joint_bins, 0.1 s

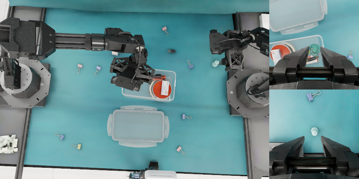R joints -53 -29 61 12 51 -60, 125 -326 85, -1 20 -98, 100 1 -1, 40. L joints 8 25 -8 -20 84 116, -6 31 124, -36 13 -93, 25 97 3, 27. Camera -237 -1 969, 24 1 -97, 4 -100 0

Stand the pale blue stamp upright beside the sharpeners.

128 128 128 128 128 128 159 127 132 121 128 131 126 0
